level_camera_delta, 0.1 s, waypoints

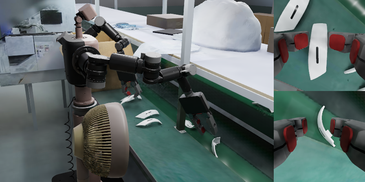R 415 793 1481, 48 88 1, 65 -35 -67, 68. L -24 795 2037, 24 96 12, 80 -13 -59, 12. Camera 867, 0 34 94, 100 0 0

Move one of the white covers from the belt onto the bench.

R500501498499500500499 L502500498509523502488
